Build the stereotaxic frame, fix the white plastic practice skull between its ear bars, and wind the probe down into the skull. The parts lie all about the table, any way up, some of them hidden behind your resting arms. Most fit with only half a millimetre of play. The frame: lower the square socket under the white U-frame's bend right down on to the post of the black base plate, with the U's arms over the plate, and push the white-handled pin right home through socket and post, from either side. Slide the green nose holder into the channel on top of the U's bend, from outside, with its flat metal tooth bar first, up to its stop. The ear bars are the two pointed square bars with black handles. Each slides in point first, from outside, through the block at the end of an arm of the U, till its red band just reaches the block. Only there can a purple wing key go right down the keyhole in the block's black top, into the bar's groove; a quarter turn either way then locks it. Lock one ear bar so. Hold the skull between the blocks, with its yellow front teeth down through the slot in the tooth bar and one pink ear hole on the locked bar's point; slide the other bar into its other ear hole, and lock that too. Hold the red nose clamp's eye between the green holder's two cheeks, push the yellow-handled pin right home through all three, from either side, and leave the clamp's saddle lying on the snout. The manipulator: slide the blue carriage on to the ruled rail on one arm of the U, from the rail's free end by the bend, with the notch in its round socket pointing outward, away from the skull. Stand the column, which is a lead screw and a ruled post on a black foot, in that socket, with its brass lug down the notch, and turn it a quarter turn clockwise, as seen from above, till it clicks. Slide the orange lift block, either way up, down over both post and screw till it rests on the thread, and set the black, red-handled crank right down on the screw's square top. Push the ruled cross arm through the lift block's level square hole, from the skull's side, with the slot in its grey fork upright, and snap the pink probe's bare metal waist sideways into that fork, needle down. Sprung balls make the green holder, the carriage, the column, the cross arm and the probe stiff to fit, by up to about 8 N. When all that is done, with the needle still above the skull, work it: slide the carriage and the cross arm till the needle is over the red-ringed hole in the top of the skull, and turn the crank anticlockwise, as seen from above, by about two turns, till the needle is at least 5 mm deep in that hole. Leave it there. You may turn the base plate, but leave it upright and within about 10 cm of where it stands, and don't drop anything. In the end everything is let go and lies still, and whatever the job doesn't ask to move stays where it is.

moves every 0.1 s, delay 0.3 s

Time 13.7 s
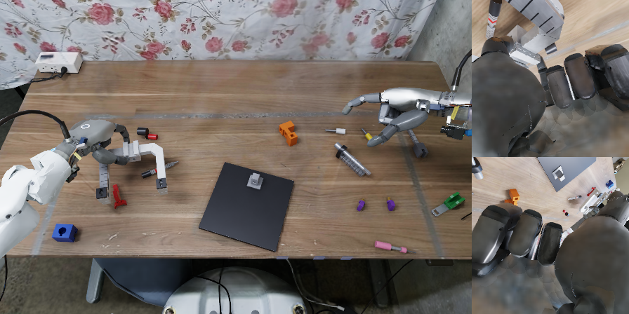C557 R569652365434568468522477405095e618619268 L428691378522596515482489598040e384638249

L531501495498505500490
L539500494498507500490
L527500496499505500490
L526500495499504499490
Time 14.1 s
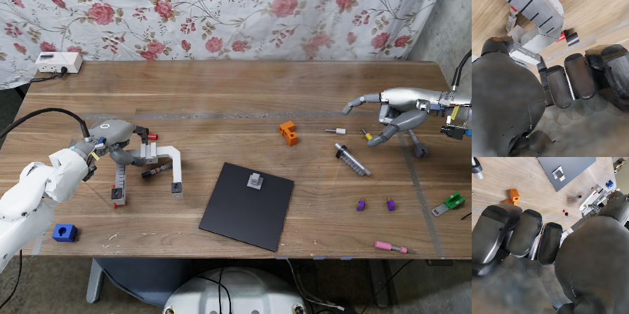C557 R569652365434568468522477405095e618619268 L440691377523597511489491599040e385639252

L532501494499505500490
L540500493499507499490
L528500495499505499490
L527501496499505500490
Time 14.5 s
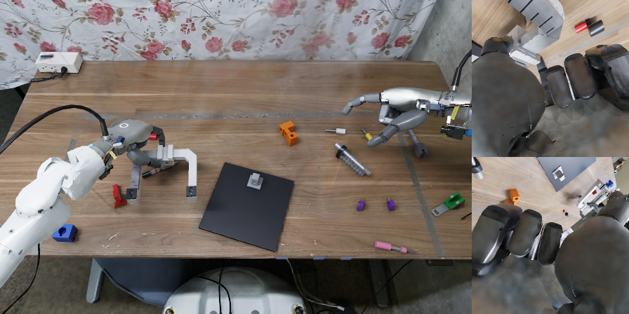C557 R569652365434568468522477405095e618619268 L451691375524597509496492600040e387641255

L532501495499506500490
L540500493498507499490
L527501495499505500490
L527500496499505500490
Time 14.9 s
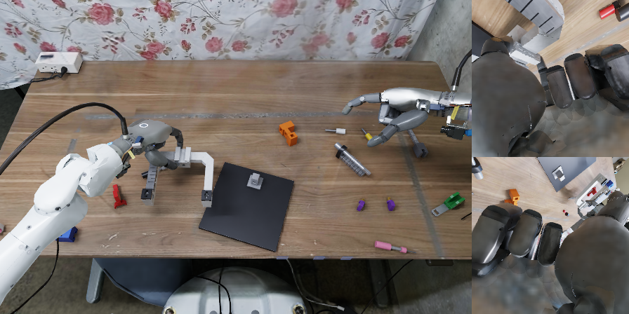C557 R569652365434568468522477405095e618619268 L463691374525597506503493600040e390644259

L532501495499505500490
L540500493499507499490
L527501494499505500490
L526501495499504500490
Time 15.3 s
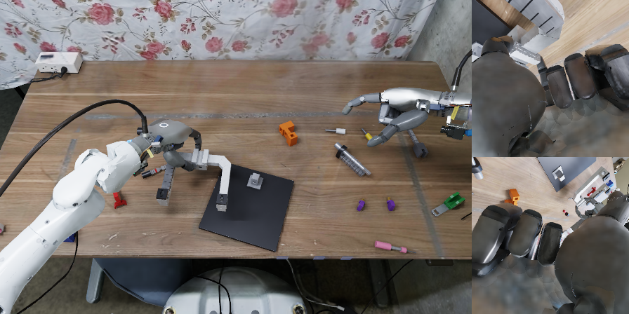C557 R569652365434568468522477405095e618619268 L475690373525597503510494599040e394646263

L531501495498505500490
L540500493498507499490
L526501496499505500490
L526501495499505500490
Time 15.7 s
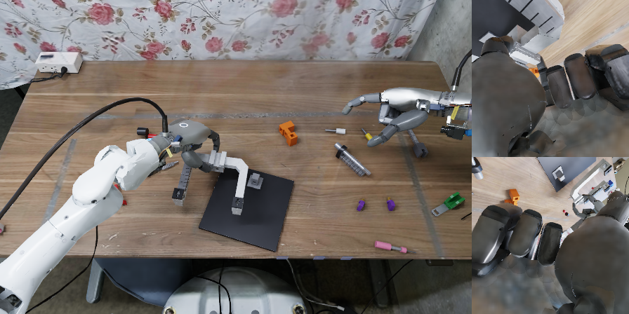C557 R569652365434568468522477405095e618619268 L486690371526597499517496598040e399648267

L528502495499505500490
L531500494499505500490
L525502495499504500490
L517501497499503500490
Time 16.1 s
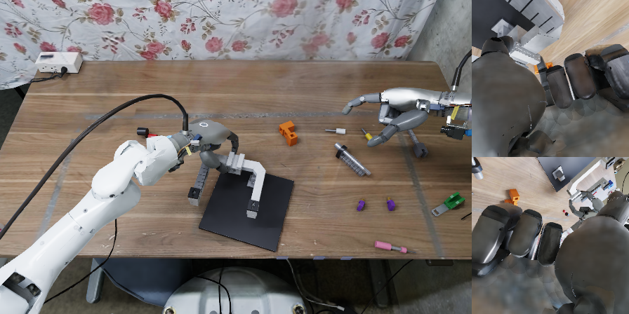C557 R569652365434568468522477405095e618619268 L498690370526597497524497597040e404650272

L513504497499503500490
L511506498
L511507497499502500490
L509505497
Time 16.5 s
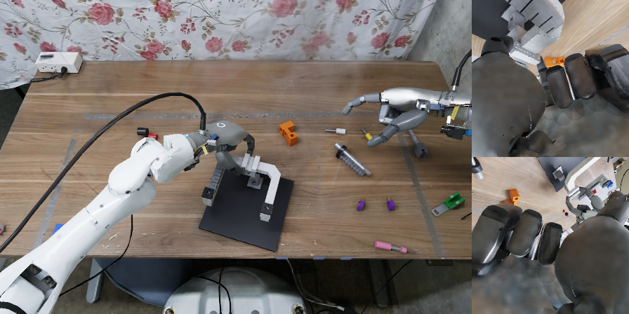C557 R569652365434568468522477405095e618619268 L505690369526597495528498596040e408651275

L505506498
L503508499
L502509498
L502510498
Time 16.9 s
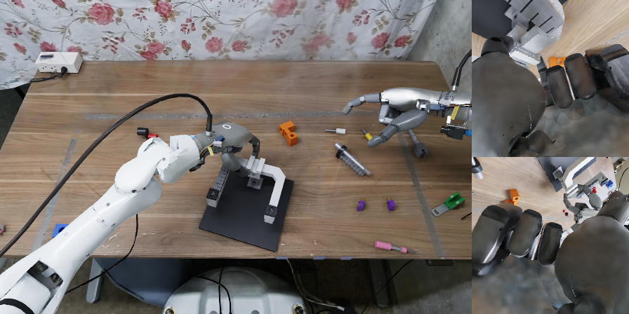C557 R569652365434568468522477405095e618619268 L507692368526596494530498595040e410651276

L502507498
L502505497
L503502497
L503502497
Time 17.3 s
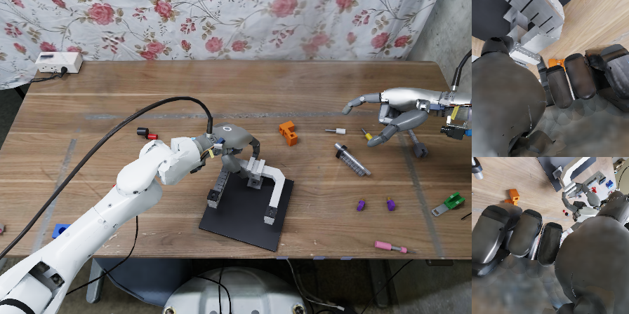C557 R569652365434568468522477405095e618619268 L507695369526596494530498595040e410652276

L503502498
L502501498
L501501498
hold
hold
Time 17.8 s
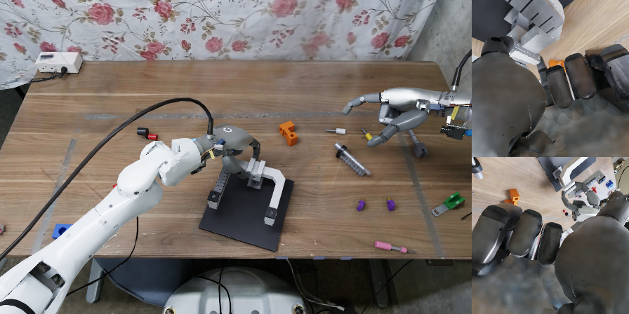C557 R569652365434568468522477405095e618619268 L508695368526596494530498595040e410652276

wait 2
L501501500
L501503501
L500504501501500501490
L499503502
L500502502
L500502502
L500502502
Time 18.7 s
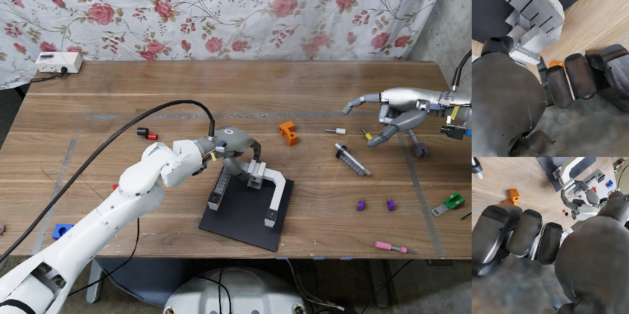C557 R569652365434568468522477405095e618619268 L508696368525597494530498595040e411652276

L500502501
L500502501
L500502501
L500502501
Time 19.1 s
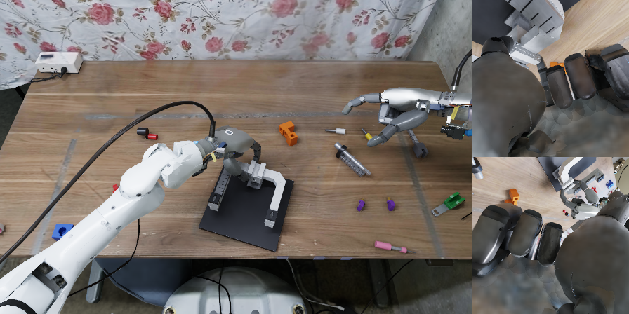C557 R569652365434568468522477405095e618619268 L508697368525597494530498595040e411652276

L500502501
hold
hold
hold
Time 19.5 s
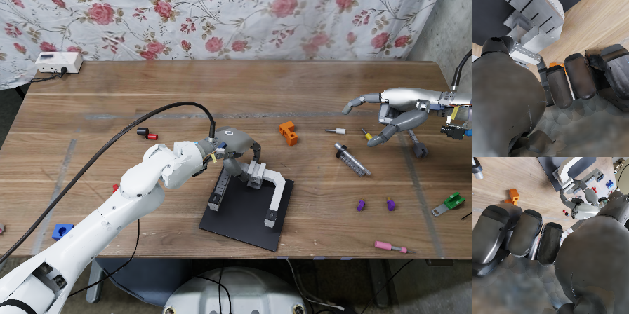C557 R569652365434568468522477405095e618619268 L508698368525597494530498595040e411652276

hold
L500500500
L500498500
L500496500
L500495500
L501496501
L501497501
hold
L499499500
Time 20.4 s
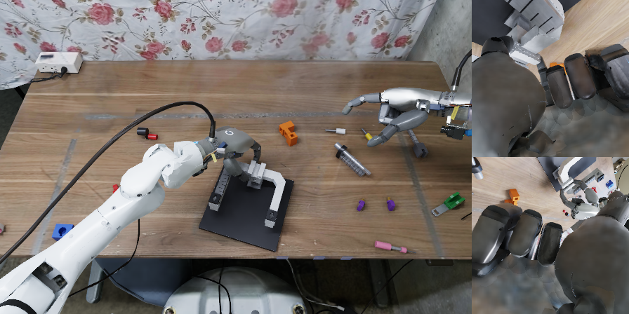C557 R569652365434568468522477405095e618619268 L508697368524597494530498595040e411652276

hold
L498500500
L498501501
L499501501
L500501501
hold
L501501500
hold
L500501499
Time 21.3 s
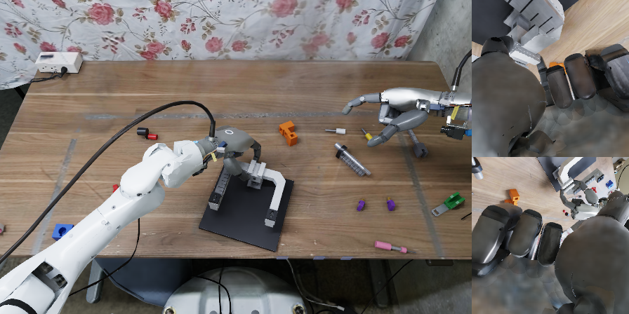C557 R569652365434568468522477405095e618619268 L508697368525597494530498595040e411652276

hold
L499502499
L499502500
L499502500
L499502501
L500503501
L500503501
L500503500
L500503500
L500504500
L499504500
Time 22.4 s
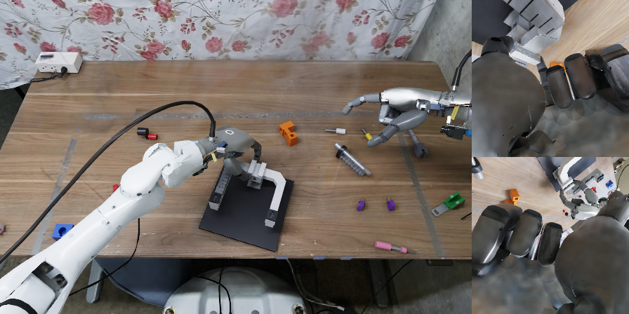C557 R569652365434568468522477405095e618619268 L508697368525597494530498595040e411652276

L499504500
L499504500
L499504500
L499504500
L499504500
L499504500
L499504500
L499504500
L499504500
L499504500
L499504500
L499504500
L499504500
L499502500
L499501500499500499490
L499500500
L499499500
L499497500500500499490
L500496500
L499498500
hold
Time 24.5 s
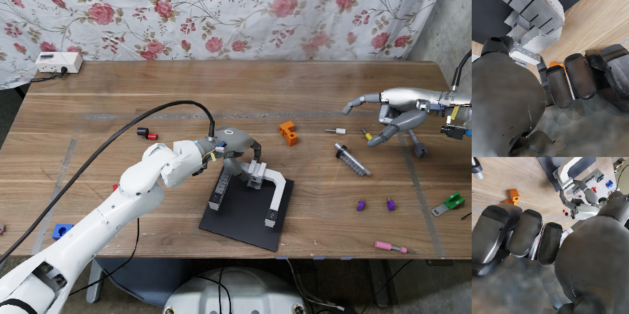C557 R569652365434568468522477405095e618619268 L508697368526596493530498595040e411652276

hold
hold
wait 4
R494508503501502508500
R488516506501504515500
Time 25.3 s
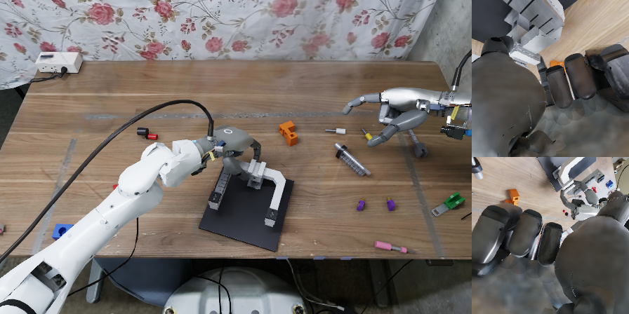C557 R569652365434568468522477405095e618621268 L508696368527596494530498595040e411652276

R481521503500506518500
R477517501499506518500
R475513498499507517500
R474510499499508517500
R473507496498508517500
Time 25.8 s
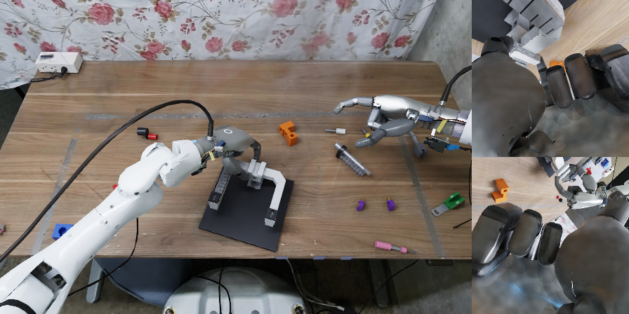C557 R561657367418550474520483404095e614629266 L508696368527596494530498595040e411652276

R473505495497508517500
R475504495496509516500
R476503495496509515500
R477501494496509515500
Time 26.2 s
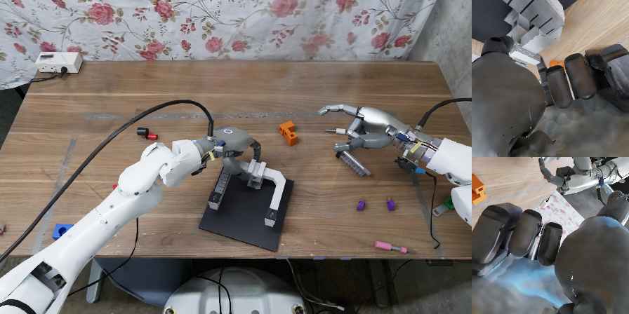C557 R551659367405528484512485402095e610638259 L508696368527596494530498595040e411652276

R477500494495510515500
R478501494494511515500
R478501494494511514500
R479502493493511514500
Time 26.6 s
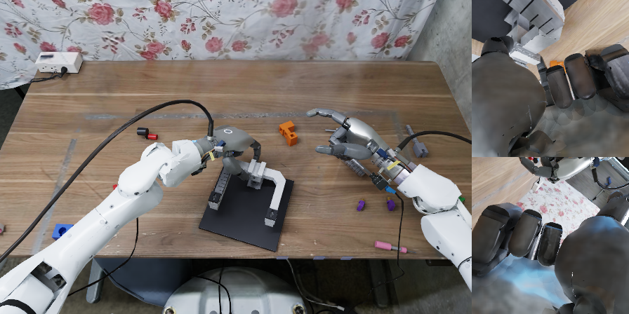C557 R542660366400506498501481402095e606645250 L508696368527596494530498595040e411652276

R479502493493510513500
R478504492492510513500
R479504492492511513500
R478506491492511512500
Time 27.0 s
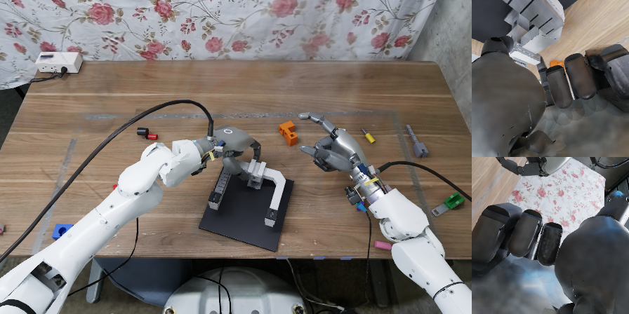C557 R534660365402487515489471405095e600651240 L508696368527596494530498595040e411652276

R479507491492510511500
R485504493495506507500
R488504494496504505500
R490503497496504504500
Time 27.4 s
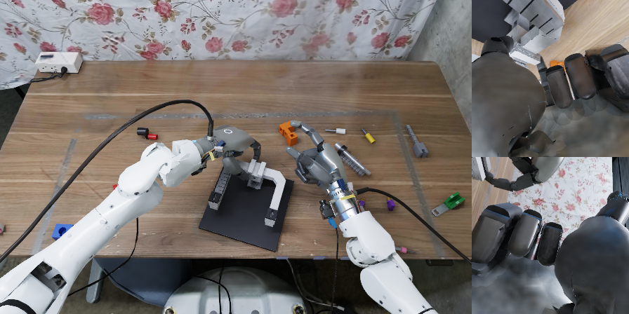C557 R527662363410474534479458412095e594655231 L508696368527596494530498595040e411652276

R488504495497503503500
R490503496498503503500
R492504497497503503500
R491503496497502503500e496501497
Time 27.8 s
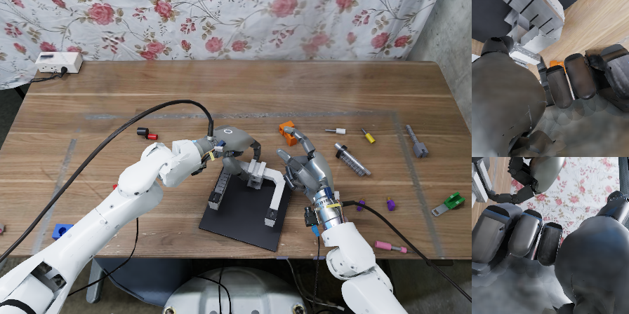C557 R523663362413470540477453415095e589657228 L508696368527596494530498595040e411652276

R491503496497502503500
R493502497498502502500
R496501498
R498502498
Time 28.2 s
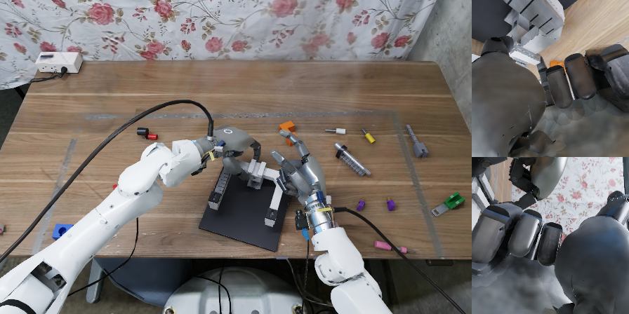C557 R520664361416468545475449418095e586658226 L508696368527596494530498595040e411652276

R499502499
R499501499
hold
hold
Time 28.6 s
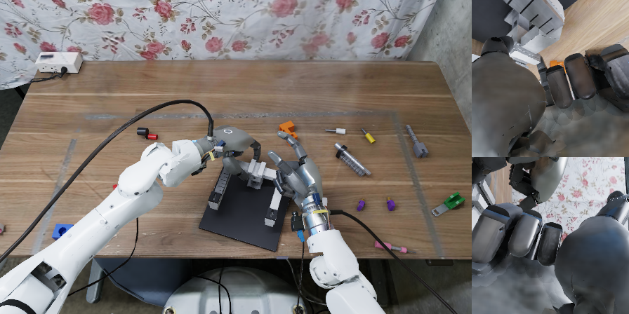C557 R519664360417468546475448419095e585659226 L508696368527596494530498595040e411652276

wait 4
L501501500
hold
L500502499
L500502499
L499502499
hold
L499501501
L500501502
L500501502
L502501502
L503500500
L502500499
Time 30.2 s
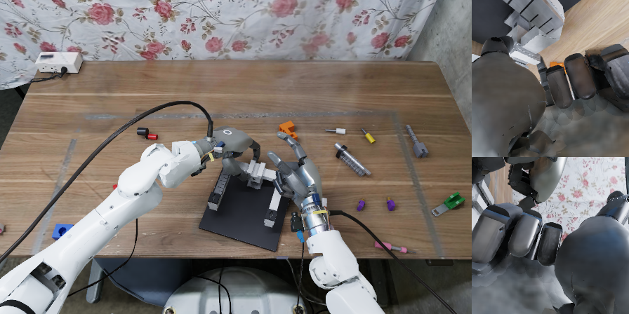C557 R519664360417468546475448419095e585659226 L508697368527596493530498595040e411652276

L501500499
L500501499
hold
L499501500
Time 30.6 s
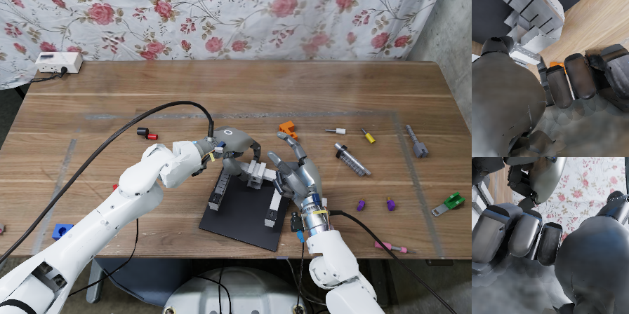C557 R519664360417468546475448419095e585659226 L508697368527596494530498595040e411652276

hold
L499501501
L500501501
L501501501
L501501501
L501501500
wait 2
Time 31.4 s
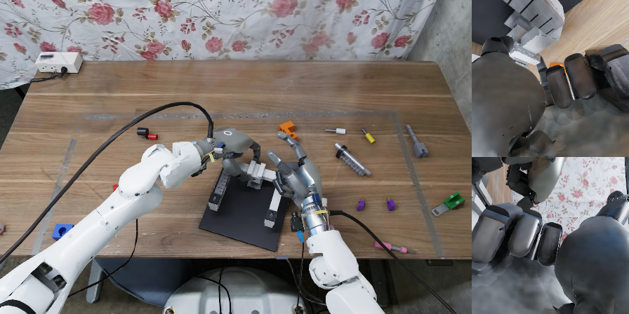C557 R519664360417468546475448419095e585659226 L508698368527596493530498595040e411652276

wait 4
L500503500
L500505500
L500507500
L501507500
L501508500
L500507500
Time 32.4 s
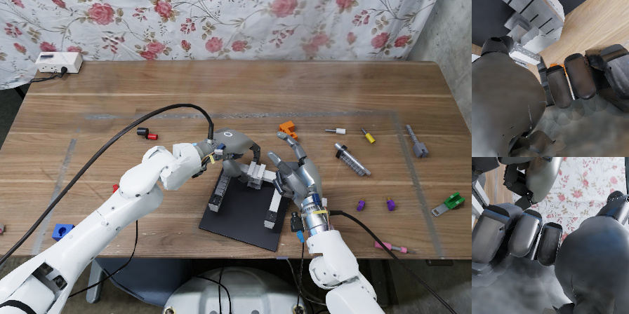C557 R519664360417468546475448419095e585659226 L508700368527596494530498595040e411652276

L500507500
L500507500
L501506500
L500504500
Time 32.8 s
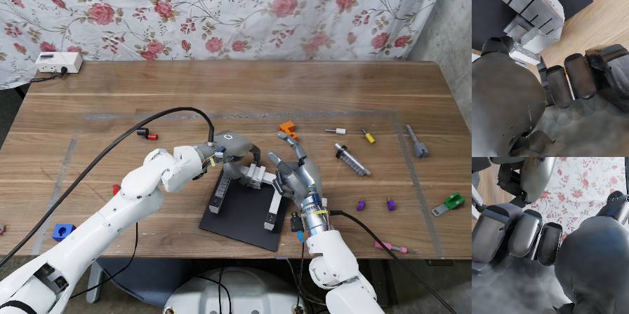C557 R519664360417468546475448419095e585659226 L508702368527596494530498595040e412653276

L500503500
L500502500
L501503500
L501503500
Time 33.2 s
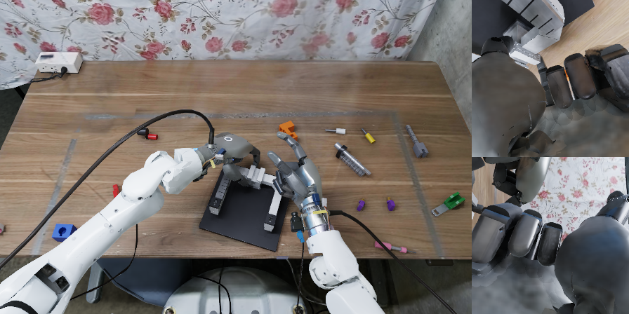C557 R519664360417468546475448419095e585659226 L508704368527596494530498595040e412653276

hold
hold
hold
hold
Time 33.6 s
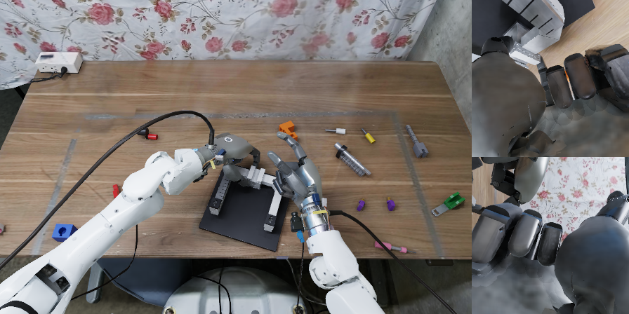C557 R519664360417468546475448419095e585659226 L508705368527596494530498595040e412653276

L501500500
hold
L501500500500500500521
L501500500500500500521
L501500500500500500518
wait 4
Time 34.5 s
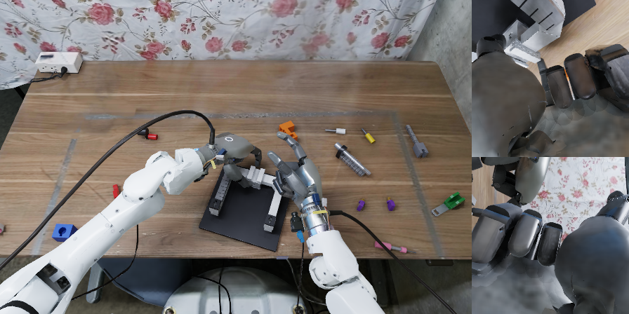C557 R519664360417468546475448419095e585659226 L509704369527596494530498595055e412653276

L498493500
L497486501
L494467503
L491454504
L495466505
L498486503
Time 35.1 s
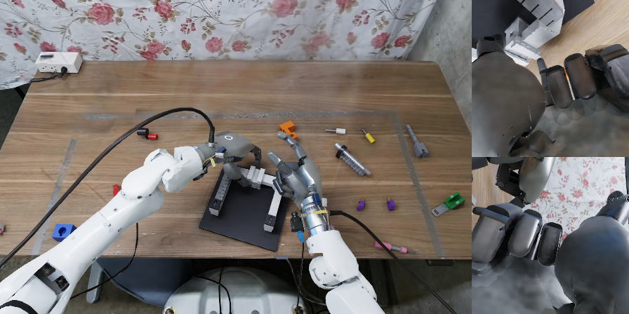C557 R519664360417468546475448419095e585659226 L508700368526596492531499595055e411652276

hold
hold
hold
hold
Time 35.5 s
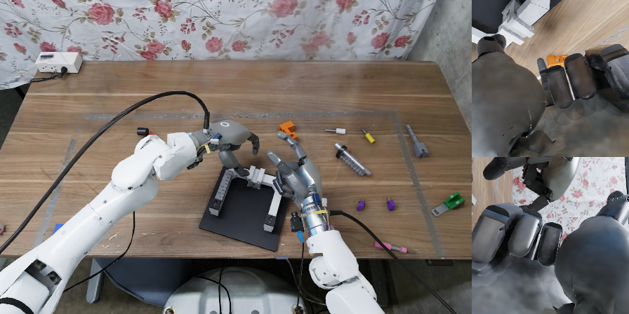C557 R519664360417468546475448419095e586659226 L506691369527596494530498595055e409651277

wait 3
R508505506501499492460
R516510512502498485460
R523510518502498481464
R523509519502497481478
R523508518503497482494
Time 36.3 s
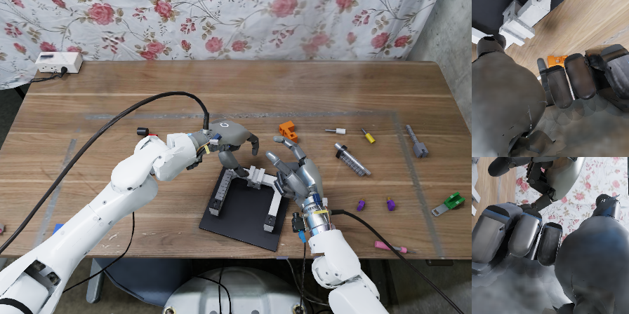C557 R521667362413477544471451418052e589657228 L506691369527596494530498595055e409651276

R523508518503498482500
R522510518502498481500
R522509518502498481500
R522508518503498482500
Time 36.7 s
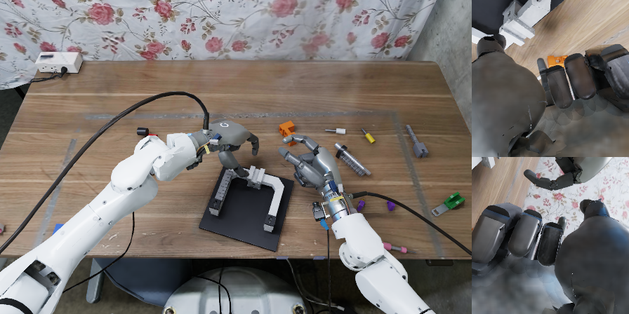C557 R530671368408499540463463415029e598653234 L506691369527596494530498595055e409651276

R522508518503498482500
R522509518502498481500
R522509518502497481500
R522508518502497482500
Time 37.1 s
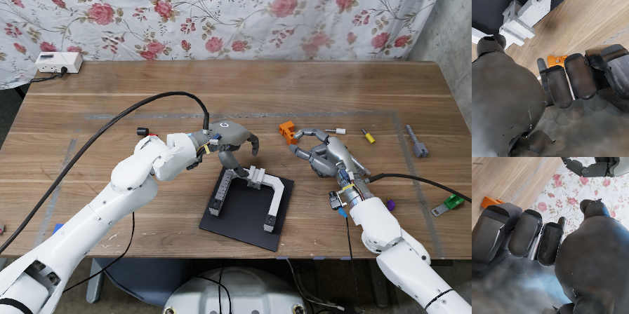C557 R537676375410522537458476412029e604648240 L506691369527596494530498595055e409651276

R522509518502498482500
R521510517502498482500
R520510517502497482500
R520510517502497482500
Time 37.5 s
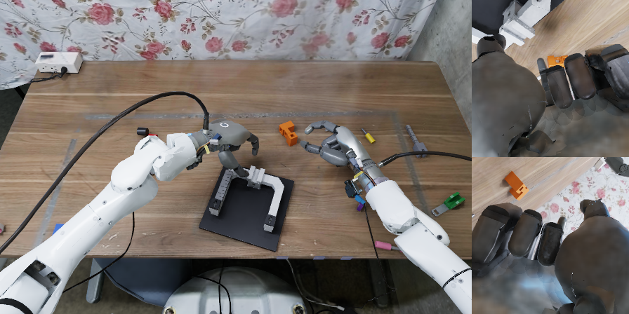C557 R546680381417545534457490410029e608643247 L506691369527596494530498595055e409651276

R520510518502498482500
R520510517502498482500
R520510517502498482500
R521510517501498482500
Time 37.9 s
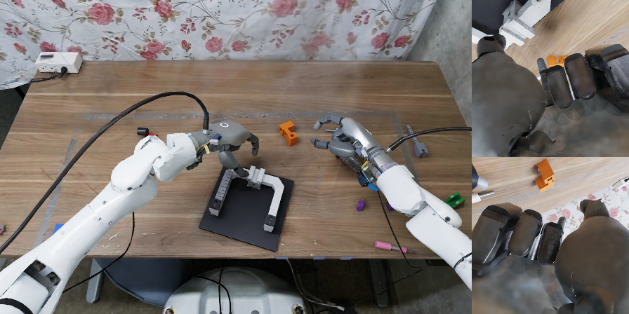C557 R554685388431564533460505408029e611639253 L506691369527596494530498595055e409651276

R520510517501497482500
R520509517502497482500
R520510517502498482500
R520511516502498482500
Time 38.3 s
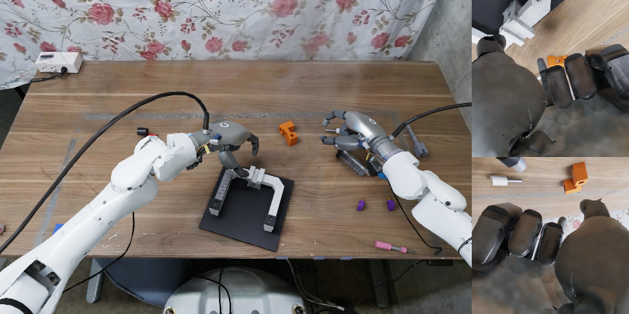C557 R562690394449579533467517407029e612636259 L506691369527596494530498595055e409651276

R520510516502497482500
R519509515501498484500
R515507514501498487500
R511506511501499489500
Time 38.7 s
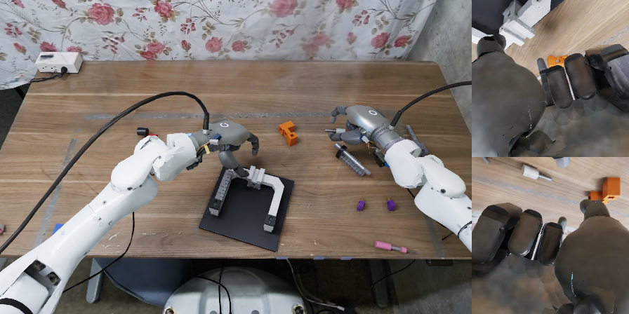C557 R569694400470589534477528407029e611634265 L506691369527596494530498595055e409651276

R506503506500499494500
R504503505500499495500
R506503506501499494500
R505503506501499495500
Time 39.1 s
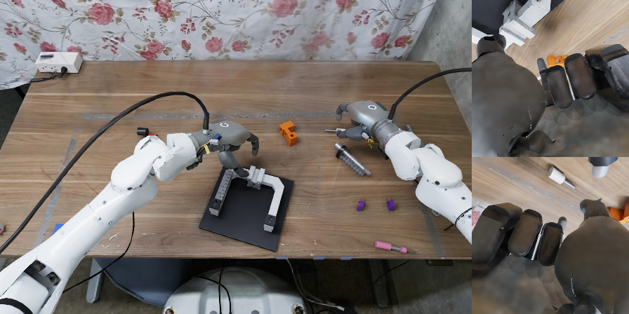C557 R574697404483592535483532407029e610633270 L506691369527596494530498595055e409651276

R505502505501500495500
R505502505501500495500
R504502505500499496500
R504502505500499496500
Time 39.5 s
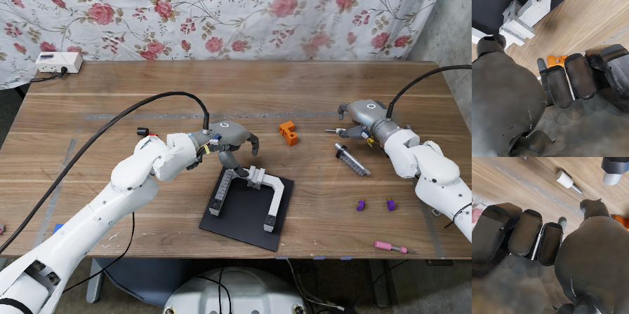C557 R577698406491593536487535407029e610633271 L506691369527596494530498595055e409651276

R502500504
hold
hold
hold
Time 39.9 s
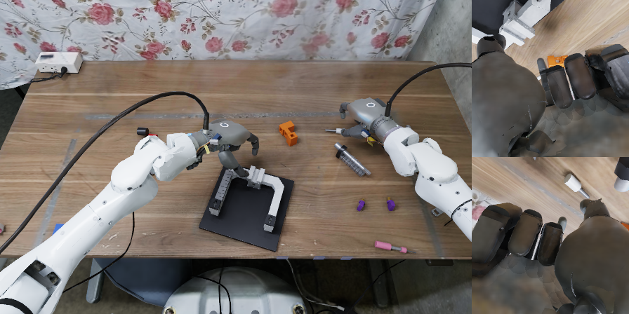C557 R578699408495593536490536407030e609633273 L506691369527596494530498595055e409651276

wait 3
R503509503500502501500
R506519507500503502500
R507524507500504502500
R508521506500504502500
R506515505
